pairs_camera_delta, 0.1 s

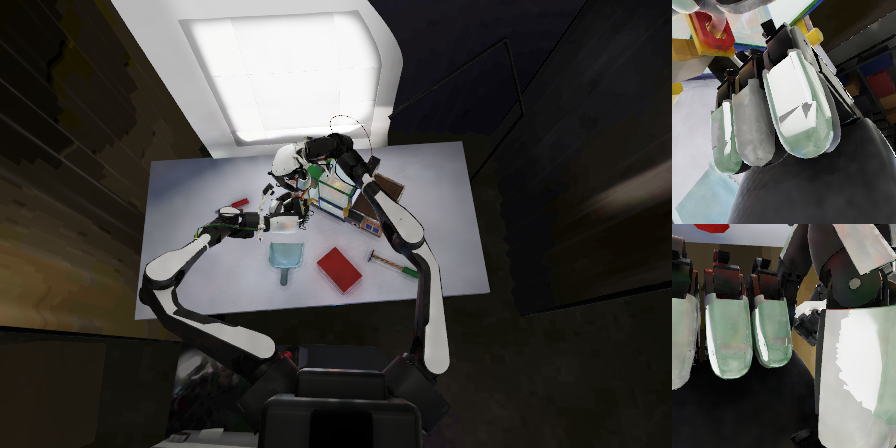R -126 -100 1066, -19 92 35, 92 29 -25, 0, tips 45 89 68, 48 63 73, 24 79 11, 36 79 -5, 51 78 -21. L -125 -82 1122, 29 -51 81, 93 35 -12, 41, tips 20 -109 69, 21 -40 72, 16 -78 7, 32 -76 -5, 50 -74 -17. Camera 1191, 1 -35 -94

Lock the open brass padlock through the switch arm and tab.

R: position x=+8 y=+5 z=+13 rotation rx=-0.1 ry=+1.5 rz=-1.1 thumb thumb_x=+0 thumb_y=+0 thumb_z=+0 index index_x=+0 index_y=-1 index_z=+0 | L: position x=+0 y=-4 z=-6 rotation rx=+0.7 ry=+0.9 rz=-0.5 grip=-41 thumb thumb_x=+0 thumb_y=+0 thumb_z=+0 index index_x=+0 index_y=+0 index_z=+0
